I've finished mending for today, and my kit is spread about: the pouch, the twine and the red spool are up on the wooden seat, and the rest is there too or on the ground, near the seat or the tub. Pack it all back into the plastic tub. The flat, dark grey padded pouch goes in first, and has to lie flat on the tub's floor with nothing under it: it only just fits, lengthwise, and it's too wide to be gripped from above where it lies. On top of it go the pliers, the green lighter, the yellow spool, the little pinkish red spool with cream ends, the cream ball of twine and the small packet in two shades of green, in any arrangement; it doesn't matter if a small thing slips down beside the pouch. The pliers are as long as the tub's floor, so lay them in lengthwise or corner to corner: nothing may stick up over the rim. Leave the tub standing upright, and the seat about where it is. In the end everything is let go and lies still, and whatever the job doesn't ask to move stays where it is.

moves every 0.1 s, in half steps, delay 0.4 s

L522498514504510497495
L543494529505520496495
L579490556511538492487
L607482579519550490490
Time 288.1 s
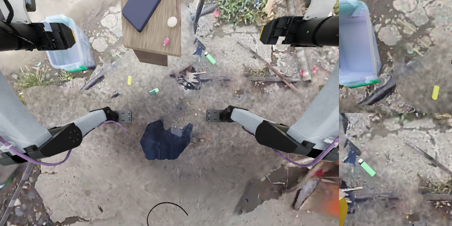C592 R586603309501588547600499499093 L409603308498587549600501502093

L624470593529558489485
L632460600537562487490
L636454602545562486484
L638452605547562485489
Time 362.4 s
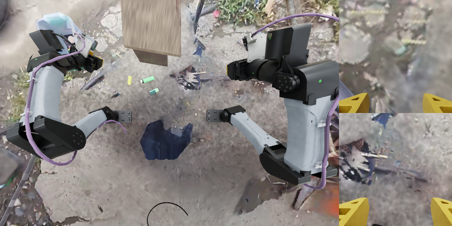C592 R562621290491591540597499525053 L417655310526584547581507442042

L614510436526542499500
L593508449523530499500
L563502469522514498500
L547498483520506497500
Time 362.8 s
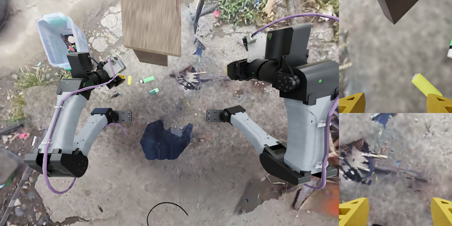C592 R562621290491591540597499525053 L443660294543580542552516416049

L523492499515496497500
L508488509511492497500
L498486515508490498500
L497490510506490497500
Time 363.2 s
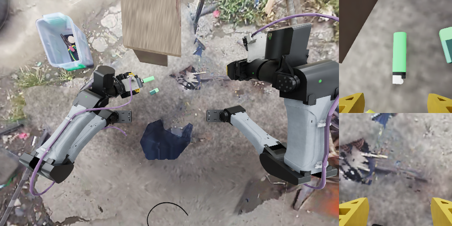C592 R562621290491591540597499525053 L459663282553576537530524408050

L498490508505492498500
L496492507505492498500
L498492503504496497500
L499494502
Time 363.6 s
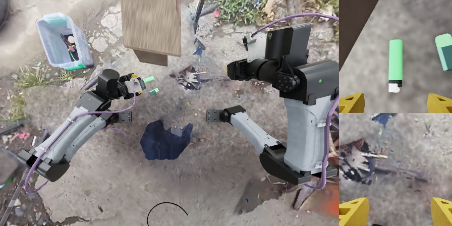C592 R562621290491591540597499525053 L462663282554575539529527408050

hold
hold
hold
L513516510489500508500
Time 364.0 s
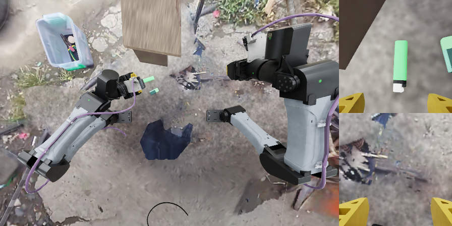C592 R562621290491591540597499525053 L461662283553573542532529410050

L526532519476500514500
L540548531465498522500
L550542546462498522500
L550526549472496517500
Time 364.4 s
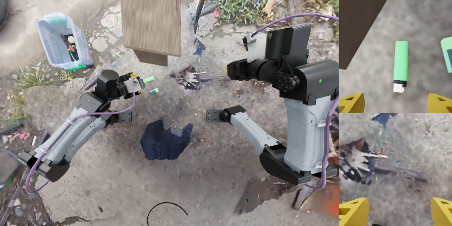C592 R562621290491591540597499525053 L461662283553573543533529410050

L543520542479496513500
L526524526482498511500
L514528515482498511500
L508524507485500510500
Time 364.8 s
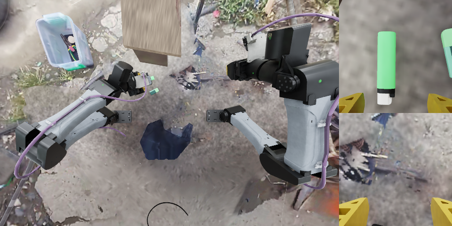C592 R562621290491591540597499525053 L465673285541588524530512405050

L506516506486500508500
L506510506491500504500
L505508503494502503500
L503510502494502503500
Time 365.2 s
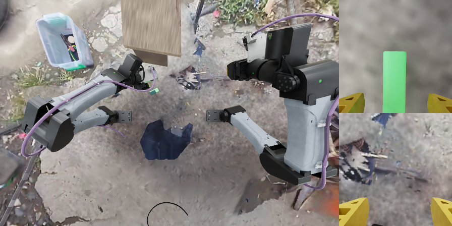C592 R562621290491591540597499525053 L469678289535592516530504405050

L502514501494502503500
L502516501494502503500
L501520498494502503500
L497520496493502505460
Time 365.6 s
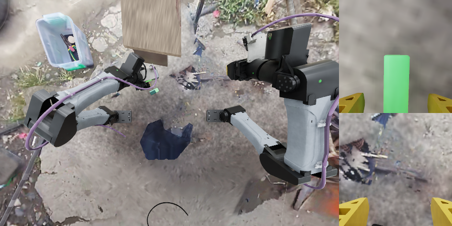C592 R562621290491591540597499525053 L469680289534593514531503405050

L496520495493500505460
L492518489492502507469
L500500500500500500500
hold
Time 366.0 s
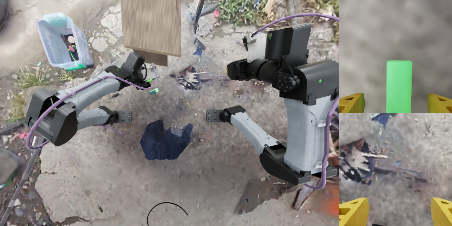C592 R562621290491591540597499525053 L471680290535592515531503405041

hold
L498500499500500500514
L497502496
L497502494497500501496
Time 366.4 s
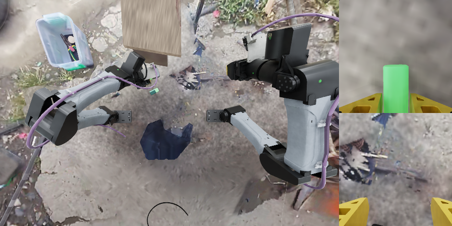C592 R562621290491591540597499525053 L471680291536592516531504405019

L497502496497500501487
L497502496497500501494
L497502496
L497502496
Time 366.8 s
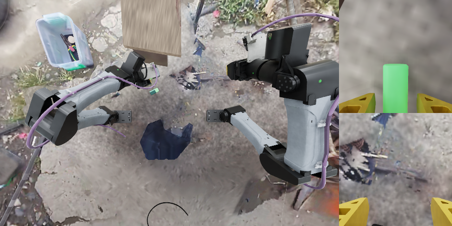C592 R562621290491591540597499525053 L471680292536592517531505405028

L496488495496498503481
L494476494496494503481
L475450495502486505482
L458426497509478508482
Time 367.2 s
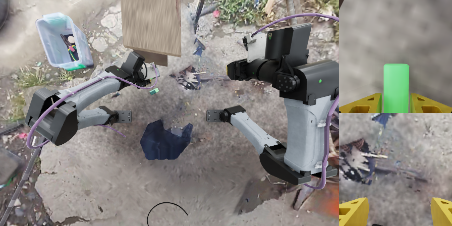C592 R562621290491591540597499525053 L471680292536592517531505405020

L415420505523474513482
L378428509533472519490
L344446516525464521490
L326464515511460525490
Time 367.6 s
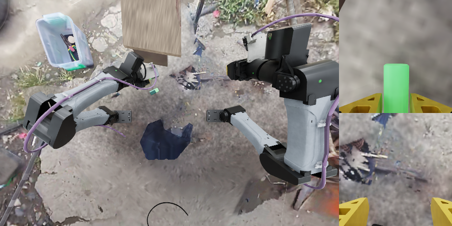C592 R562621290491591540597499525053 L470678291535592517533505406019

L330468524496456519490
L340464527486456513490
L354446539482456504490
L366434551480456495490
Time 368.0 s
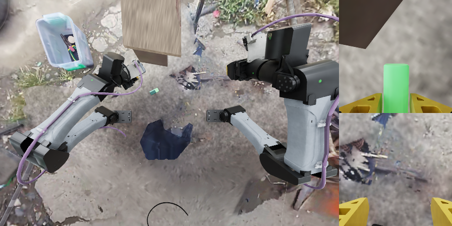C592 R562621290491591540597499525053 L453662295529587541551522417019

L375442551476454489490
L377452548474450485490
L376462545473448483490
L373466546474446481490
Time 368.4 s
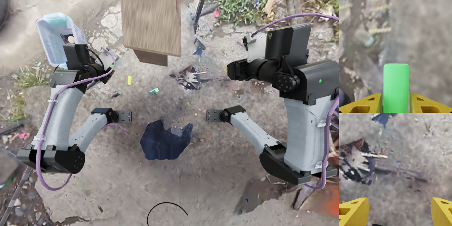C592 R562621290491591540597499525053 L424656302508589544575524438019

L377476543477446480490
L383486540478448478490
L403498530480454479490
L417504522481460480490
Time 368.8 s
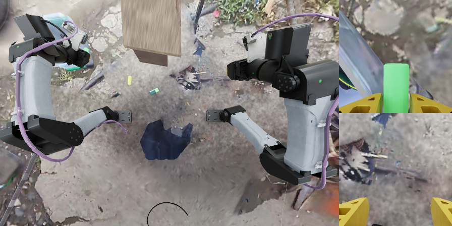C592 R562621290491591540597499525053 L400647313499593536591515462019

L441508511484470484490
L455508507486476485490
L478508499488486489490
L491508495490492490490
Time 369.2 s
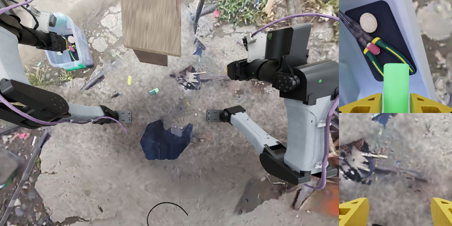C592 R562621290491591540597499525053 L378644322496595529599508488019

L502508492492496491490
L502508492493496492490
L500506496494498494490
L499506497494498494490
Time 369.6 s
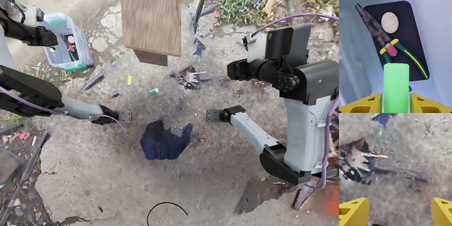C592 R562621290491591540597499525053 L371645325497597526600504499019

L499506497494498494490
L499506497496498495490
L502504497
hold
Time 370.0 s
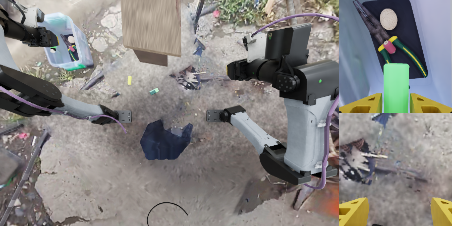C592 R562621290491591540597499525053 L371645324498597524600502500019

hold
hold
hold
hold
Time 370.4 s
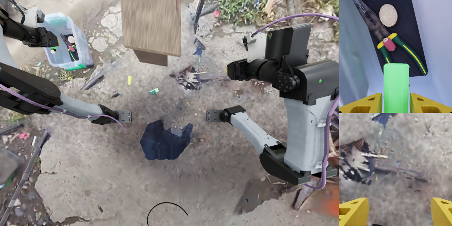C592 R562621290491591540597499525053 L371646323499598522600501501019

hold
L491518516510488506490
L482538531521476512490
L481570530523474513490
L479580529523478515490
L473566531524486518490
L472556530523492520490
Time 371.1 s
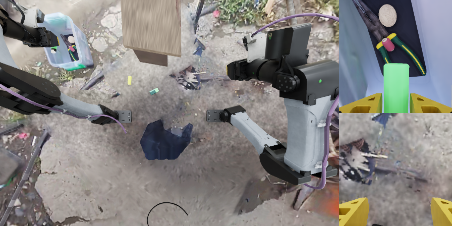C592 R562621290491591540597499525053 L371646324500598522600500502019

L473542528520496518490
L478540522516498516490
L480538519513498514490
L486546513509500512490
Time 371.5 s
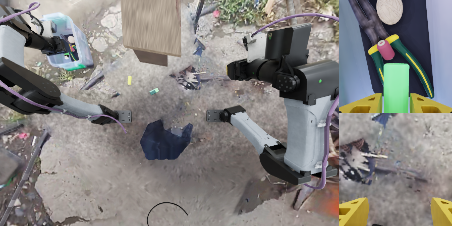C592 R562621290491591540597499525053 L371663324498597524599499514019

L487540511506500510490
L488532509504500509490
L491520508504500509514
L493516505504500509514
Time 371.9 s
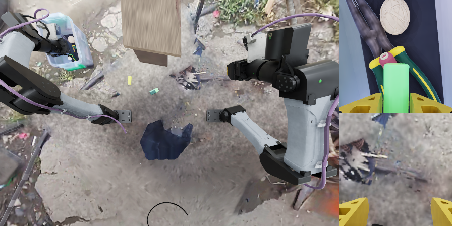C592 R562621290491591540597499525053 L370669326495595530599501515019

L495516502502500508512
L493514501502500508500
L493514501501500507500
L494514499501500507500
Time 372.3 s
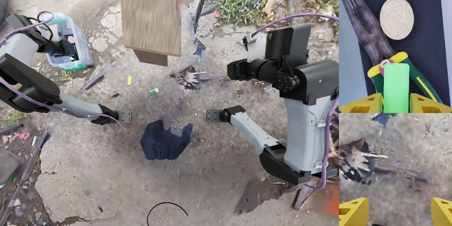C592 R562621290491591540597499525053 L369672327494595531599502515026

L496478500501500507500
L495440502
L495402504
L495366509
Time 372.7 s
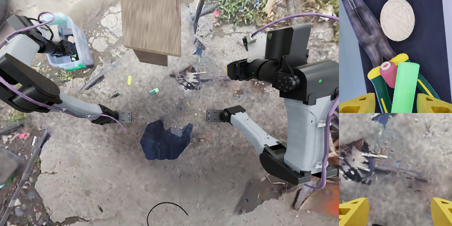C592 R562621290491591540597499525053 L369673327493595532599502515032

L503340504503508504500
L513328493500518500500
L564368456496536495500
L616416421492550491500
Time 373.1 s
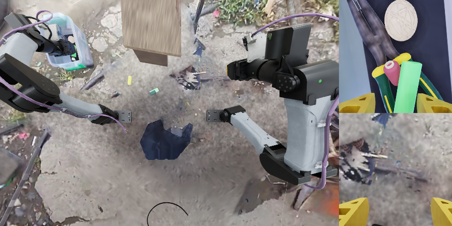C592 R562621290491591540597499525053 L368669328492595531599503515032

L661468393490558485506
L678496391493562484506
L671508401497560485505
L658506410502556488500
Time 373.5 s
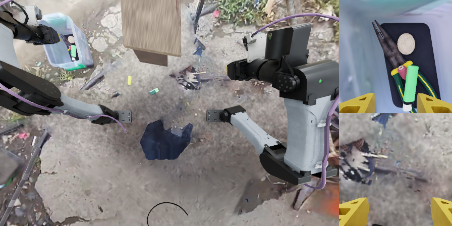C592 R562621290491591540597499525053 L367649330491593535599507508032

L653504416507556488500
L655504415510554487500
L655506415512554486506
L655508415513554485506
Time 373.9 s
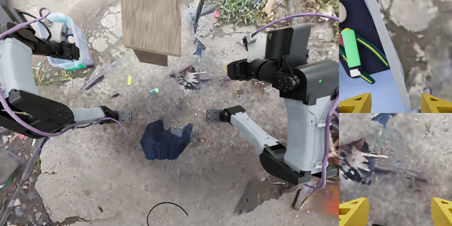C592 R562621290491591540597499525053 L392650314505595531598501481038

L654510414513552485506
L653510416516550484500
L651510420519544483500
L649508423520540481500
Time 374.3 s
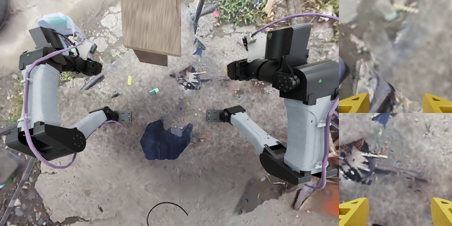C592 R562621290491591540597499525053 L416653300518594529589498454043

L639508432520534481505
L629508442519526483505
L609504458520516484500
L595498471520508484500
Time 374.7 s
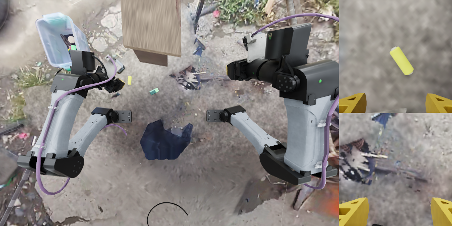C592 R562621290491591540597499525053 L442658284532591526569497427047

L573490488520500484500
L561486498519498483500
L538486510514492487500
L523486513510492490500
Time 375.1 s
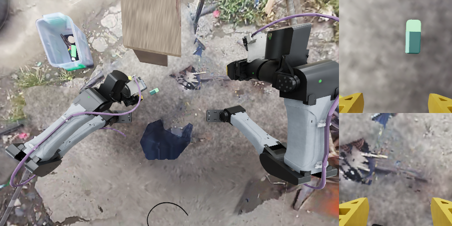C592 R562621290491591540597499525053 L462662270542588520547498412051

L513486514508492491500
L509486512507496492500
L507488508507498492500
L507488508506498494500
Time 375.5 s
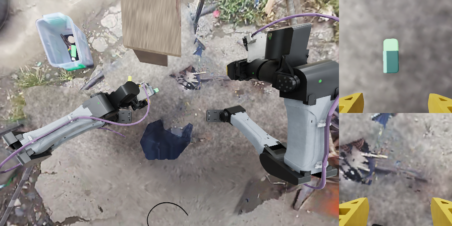C592 R562621290491591540597499525053 L470663267546585524545501410051

L506490506506498494500
L504490505505500496500
L503492502
L502496501
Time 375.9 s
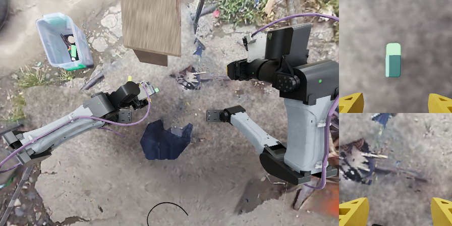C592 R562621290491591540597499525053 L471662268547585526546502411051

hold
hold
hold
L510518506494500510500
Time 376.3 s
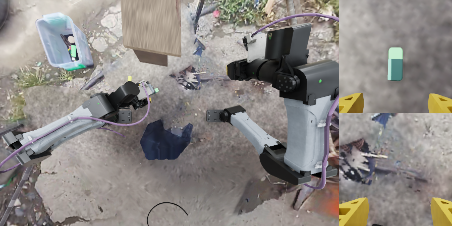C592 R562621290491591540597499525053 L472661269548583528547502412051

L521536512486502522500
L533554519479502534500
L544556527477502537500
L544542527482502529500
L540532523487502523500
L524528514489502519500
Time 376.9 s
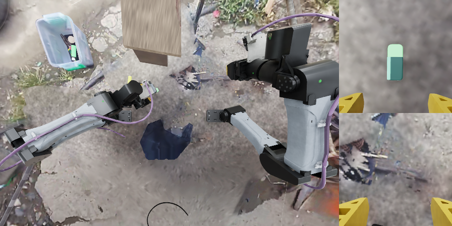C592 R562621290491591540597499525053 L472666269541588523547502412051

L514530508489502519500
L505524503491500516500
L503520502492500514500
L502514501494500510500
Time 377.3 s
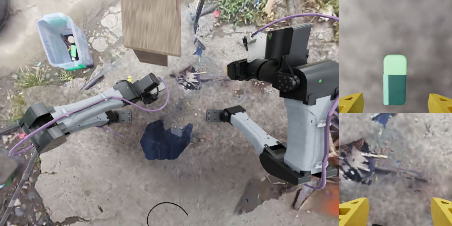C592 R562621290491591540597499525053 L477676272524596513547500412051

L503512502495502509500
L500512500496502507500
L498516499496502507500
L497516498496500507460
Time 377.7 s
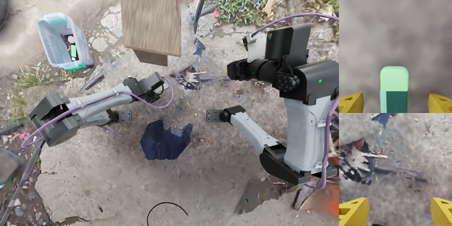C592 R562621290491591540597499525053 L478680272518598509547500411051

L497516498496500507460
L494516499495500509468
L490516497495500509480
L490516497495500509480
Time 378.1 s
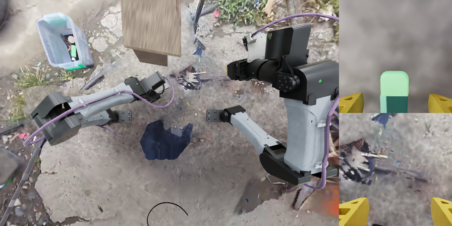C592 R562621290491591540597499525053 L479680273518598509546500411042

L489516499495500509480
L489498499495500509490
L489480499495500509490
L476450502497496510490
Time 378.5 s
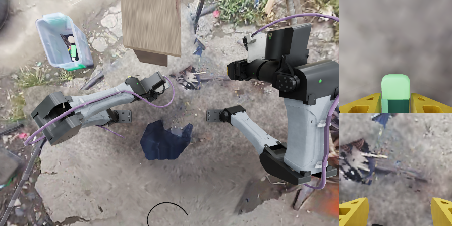C592 R562621290491591540597499525053 L480680273519598509546499411021

L466420508500492509490
L418412523505478507490
L374418537508462507490
L335440545508452509490
L321460537505450512490
L319476529498452512490
L327476526495454509490
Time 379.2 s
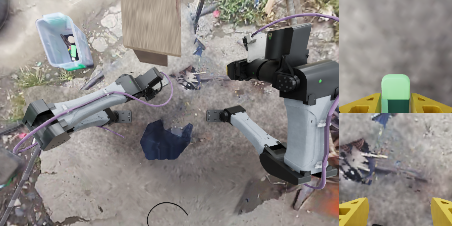C592 R562621290491591540597499525053 L477668277523596516552501415021

L336474527489456503490
L347472527486458497490
L364460534483456490490
L378450546481456485490
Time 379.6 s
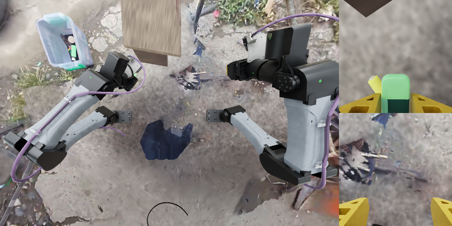C592 R562621290491591540597499525053 L451658290517593533578508438021

L383456549476454482490
L380468545472448480490
L378480541471444482490
L378486541471440482490
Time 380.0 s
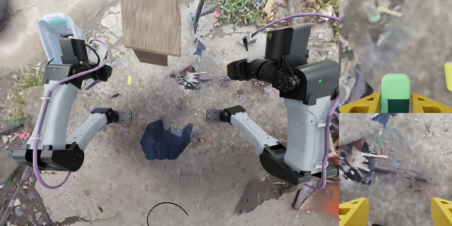C592 R562621290491591540597499525053 L422652299504593536594508468020

L380494538470438483490
L382500535471436486490
L397506520472442489490
L412510510472446489490
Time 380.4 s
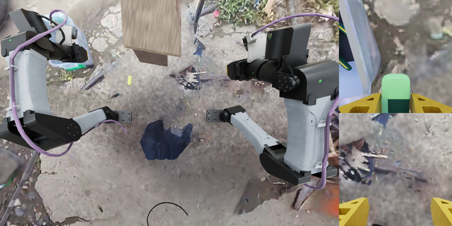C592 R562621290491591540597499525053 L398647312498595530600503498020

L435512498474456490490
L450512490475464491490
L476514477478474490490
L492512473481484489490
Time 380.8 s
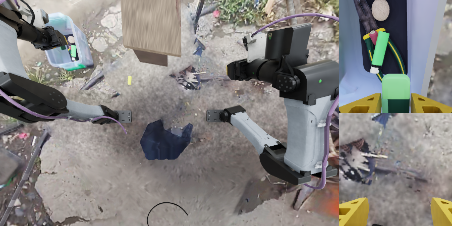C592 R562621290491591540597499525053 L377645323493597523596500528020

L503512470483490490490
L504512472484492491490
L502512476486494492490
L502512476487494490490
